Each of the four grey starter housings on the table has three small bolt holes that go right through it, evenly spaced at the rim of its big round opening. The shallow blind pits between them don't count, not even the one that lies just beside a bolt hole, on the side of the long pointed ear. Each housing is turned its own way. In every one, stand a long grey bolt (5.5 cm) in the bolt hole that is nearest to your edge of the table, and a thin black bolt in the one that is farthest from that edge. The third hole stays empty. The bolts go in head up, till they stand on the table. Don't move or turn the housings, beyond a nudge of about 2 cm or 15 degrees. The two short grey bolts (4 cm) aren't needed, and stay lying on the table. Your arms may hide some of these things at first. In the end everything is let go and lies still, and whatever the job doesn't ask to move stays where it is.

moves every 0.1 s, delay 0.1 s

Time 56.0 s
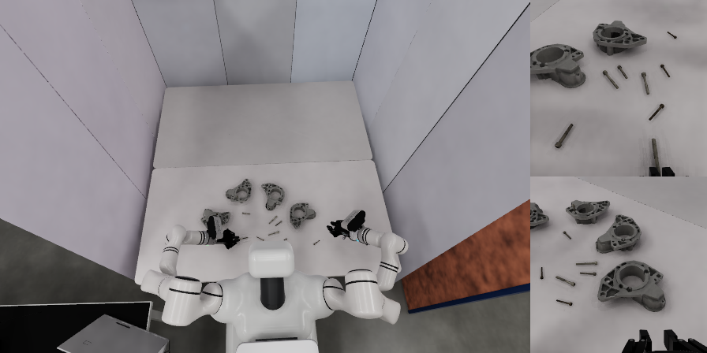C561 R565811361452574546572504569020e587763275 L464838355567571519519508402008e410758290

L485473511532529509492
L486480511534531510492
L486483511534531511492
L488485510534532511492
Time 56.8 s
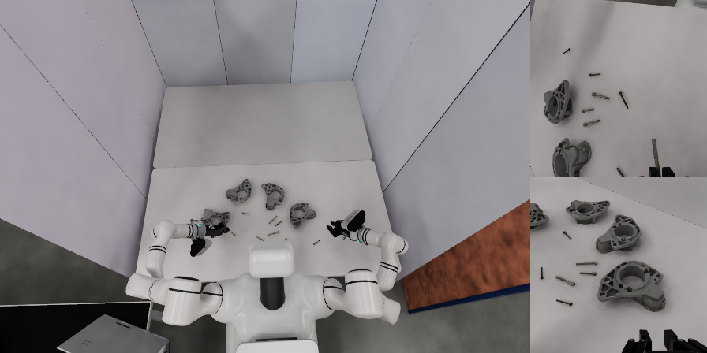C561 R565811361452574546572504569020e587763275 L452825361563573527432568473008e402753287

L488492511532531513492
L489492512533532514492
L488494511531532514492
L488495511531532514492
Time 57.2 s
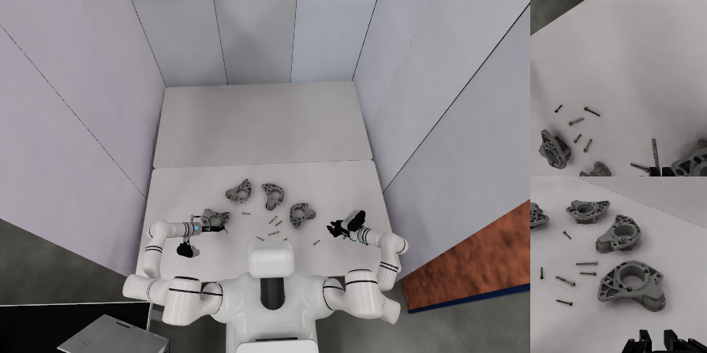C561 R565811361452574546572504569020e587763275 L446824364559574531423542547008e400751287

L487495512531531514492
L489497511526526512492
L489499510520521510492
L495498508511511505492
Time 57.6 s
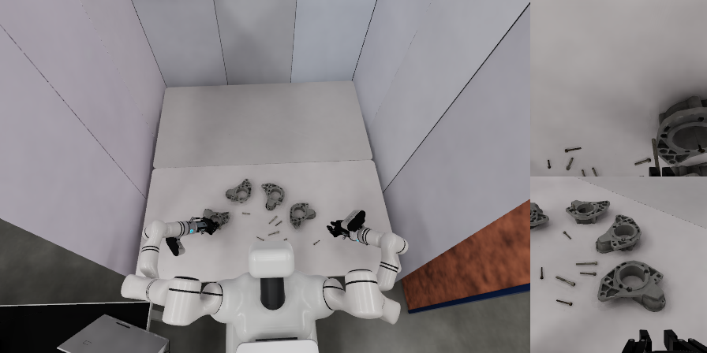C561 R565811361452574546572504569020e587763275 L441824367558574534443507582008e400751287

L500496507503502500492
L503497504
L503496503e503503500
L503495503
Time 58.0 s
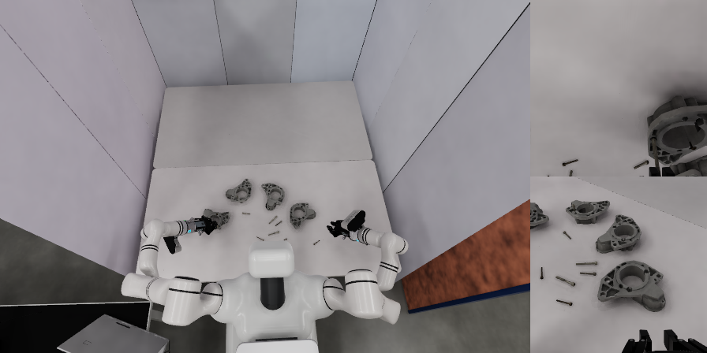C561 R565811361452574546572504569020e587763275 L439824368557574535447500585008e400750288

L505496502
L505497502
L503498502
L501498501
